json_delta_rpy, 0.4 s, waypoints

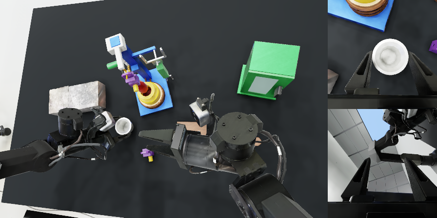R 310 -54 274, 13 99 -9, -38 -3 -92, 56. L 358 104 52, 36 -53 -76, -83 -56 0, 56. Camera 302 -190 703, 17 24 -96, 5 -97 -23

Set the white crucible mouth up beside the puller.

{"right": {"position": {"x": 0.0, "y": 0.0, "z": 0.2}, "grip": 0.61}, "left": {"position": {"x": -0.3, "y": 0.7, "z": -10.9}, "rotation": {"roll": -0.4, "pitch": -0.2, "yaw": 0.5}, "grip": 0.16}}
